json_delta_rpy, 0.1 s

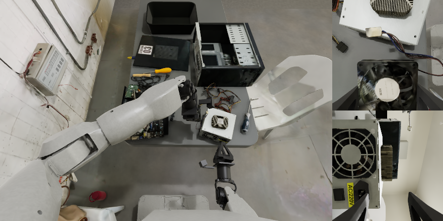R 381 -204 102, 100 -7 1, -1 0 100, 49. L 524 -72 156, -2 -31 -95, -100 9 -1, 67. Base. Head 0 62. Camera 162 57 855, 47 0 -88, 1 -100 0

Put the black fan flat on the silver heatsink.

{"right": {"grip": 0.56}, "left": {"position": {"x": -2.1, "y": -26.5, "z": 5.9}, "rotation": {"roll": 0.2, "pitch": -0.1, "yaw": -0.7}, "grip": 0.30}}
